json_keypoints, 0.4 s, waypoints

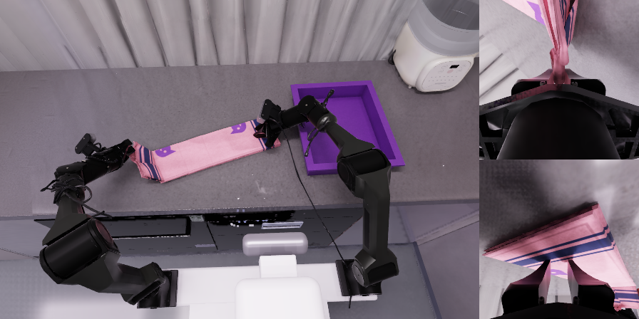R 472 -40 25, 19 65 -73, -96 29 1, 22. L 380 378 88, 72 -30 -62, -24 73 -64, 12. Camera -86 43 817, 50 -1 -87, -5 -100 -2
{"right": {"points": [449.7, -117.8, 112.6, 492.4, -45.4, 24.4, 452.5, -33.6, 24.7]}, "left": {"points": [293.6, 414.9, 162.1, 376.4, 390.0, 77.4, 384.1, 366.7, 97.8]}}

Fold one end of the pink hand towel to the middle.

{"right": {"points": [445.7, -101.5, 132.2, 485.3, -21.4, 49.7, 446.5, -11.4, 50.5]}, "left": {"points": [289.5, 451.4, 160.9, 381.7, 420.0, 90.0, 385.8, 406.4, 104.2]}}
